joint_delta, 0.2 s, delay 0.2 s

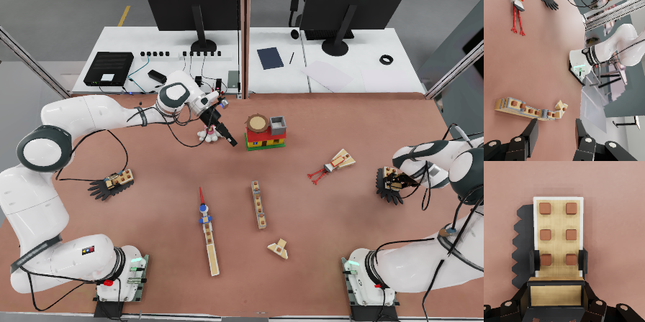R joints 9 14 -37 -149 22 159 -34, 367 -756 47, 0 -1 -100, -24 -97 1, 63. L joints 19 51 -64 -92 -18 110 31, 452 45 301, -60 -66 -46, -52 -11 85, 46. Camera 1 -1 1046, 44 1 -90, 1 -100 -1

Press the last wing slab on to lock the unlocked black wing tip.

R491509509505512502490461 L500500500500500500500501
